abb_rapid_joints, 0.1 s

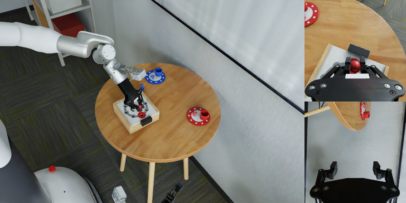R joints 69 81 -119 -90 -11 -7 -31, 453 -399 114, 85 35 -39, 38 9 92, 65. L joints -57 23 69 -68 -34 35 -33, 535 -22 108, 26 -59 -77, -91 -41 0, 15. Camera 223 -614 911, 35 56 -75, 86 -51 2
T_ROB_R: MoveAbsJ [68.9,81.0,-118.9,-89.6,-11.4,-7.5,-30.7], vmax, fine, tool0;
T_ROB_R: g_MoveTo 65.4;
T_ROB_L: MoveAbsJ [-56.9,23.5,68.9,-68.0,-34.3,35.4,-32.6], vmax, fine, tool0;
T_ROB_L: g_MoveTo 15.0;

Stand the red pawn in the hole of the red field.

T_ROB_R: g_MoveTo 66.0;
T_ROB_L: MoveAbsJ [-56.7,22.6,69.1,-66.4,-34.1,34.7,-32.2], vmax, fine, tool0;
T_ROB_L: g_MoveTo 0.0;
